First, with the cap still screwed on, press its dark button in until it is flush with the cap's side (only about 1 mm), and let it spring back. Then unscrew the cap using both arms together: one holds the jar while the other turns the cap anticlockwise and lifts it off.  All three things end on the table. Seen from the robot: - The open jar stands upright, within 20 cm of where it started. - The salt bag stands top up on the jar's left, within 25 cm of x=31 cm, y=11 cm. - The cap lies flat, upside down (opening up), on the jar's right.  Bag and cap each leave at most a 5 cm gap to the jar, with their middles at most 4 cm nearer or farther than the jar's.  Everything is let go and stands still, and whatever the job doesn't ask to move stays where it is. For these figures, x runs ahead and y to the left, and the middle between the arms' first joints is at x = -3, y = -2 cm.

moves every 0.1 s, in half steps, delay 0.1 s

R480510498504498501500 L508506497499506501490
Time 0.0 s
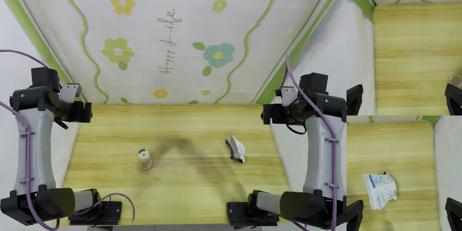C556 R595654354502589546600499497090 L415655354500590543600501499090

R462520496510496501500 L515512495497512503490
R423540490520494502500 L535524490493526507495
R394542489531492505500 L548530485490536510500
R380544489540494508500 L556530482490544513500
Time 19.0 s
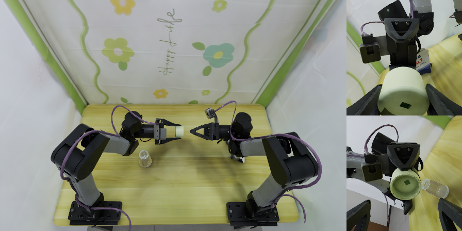C556 R520677351400500501501588548073 L509678351600501499499548412045

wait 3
R480502500
R463502501
R455502501
R463506503
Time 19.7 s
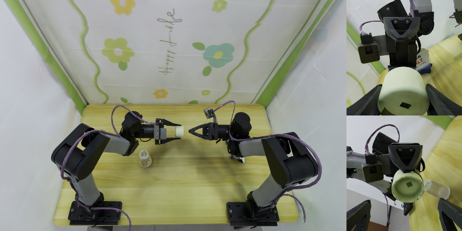C556 R515676350400500499499587550073 L509678351600501499499548412045

R470512508497504497500
R475514509496506499500
R472516506494504497500
R472518506494504497500
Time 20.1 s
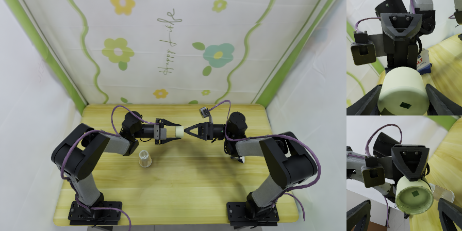C556 R512675350400500500500586550073 L509678351600501499499548412045

R473518508494504497500
R475520509494504497500
R472520506494502497500
R472518503 L503500497
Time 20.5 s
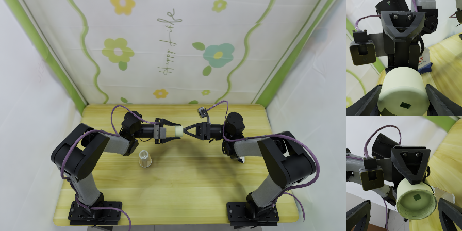C556 R511676351400500502501587550073 L508678352600501501500547412045

R475516500 L504498493
R477516498 L506498491
R479514496 L507496490
R477514495 L505496489
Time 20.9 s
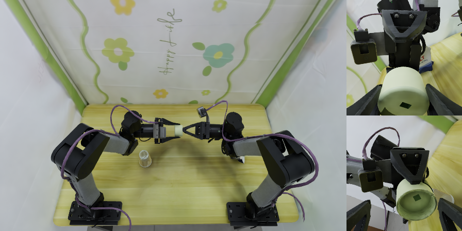C556 R510676352400500504502587549073 L508679353600502502501546411045

R479514493 L505496489
R480512492 L507494487504504499490
R480512492497494497500 L508494486504506499490
R481512490497494497500 L508494486504506499490
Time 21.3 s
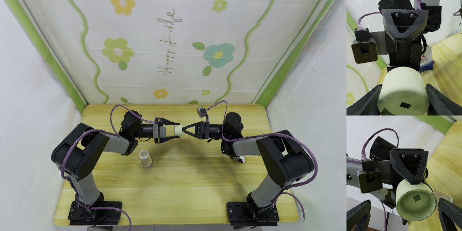C556 R510676352400500504502587549073 L508679353600502503502546411045

R481512490497494497500 L507494484504506499490
R481512490499494499500 L507494484504506499490
R483510489499494499500 L507494484504506499490
R483510489499494499500 L508492483504506499490
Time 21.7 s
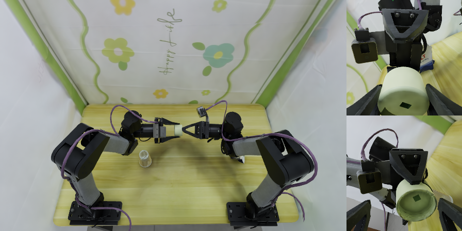C556 R510676353400500504502587549073 L508679354600502503502545411045

R481510488499494499500 L508492483504506499490
R481510488499494499500 L508492483504506499490
R490510487499494499512 L508492483504506499490
R496510487499494499512 L508492483504508499490
R503512489499494499507 L507490481506508497490
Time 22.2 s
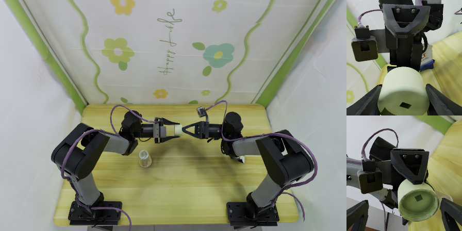C556 R510676352400500504502587549084 L508680354600503504502544410045

R507514490497494497500 L508486480508510497490
R514514491 L508486480508510497490
R517514491 L505486483507508496490
R514514494 L503486486506506497490
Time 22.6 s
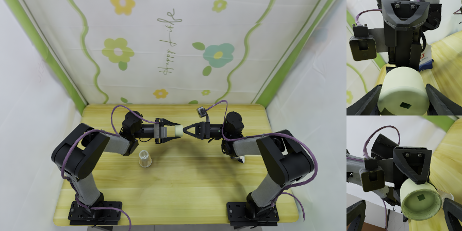C556 R511676351400500501500587549084 L509680352600503502501545411045

R511514497 L500488492506504497490
R510514496 L486498520500492500490
R510514496 L482500530499486501490
R510514496 L485500527497486500490
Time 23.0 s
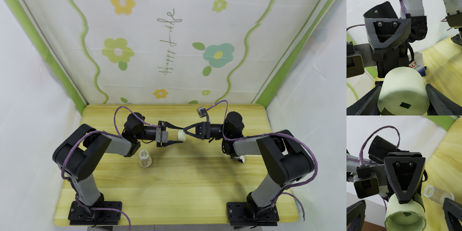C556 R511677351400500501501587549084 L510678349600501495496548413045

R507512496 L492502520497490500490
R506508497 L497504511496494501490
R504502499 L499504507496496501490
L499504504
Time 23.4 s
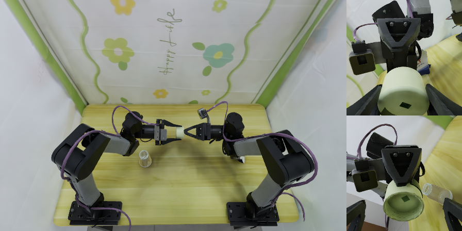C556 R512678351400501501502588548084 L509678350600501498498549413045

L500504503
L499504501
hold
hold
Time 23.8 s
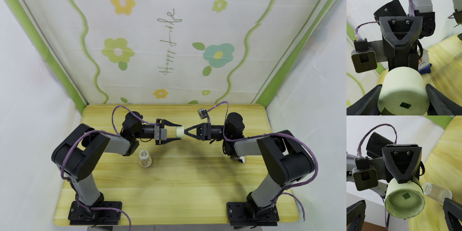C556 R512678351400501501502588548084 L509678351600501499499548412045

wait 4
R492500500
R486500500
R480502500
R477500500
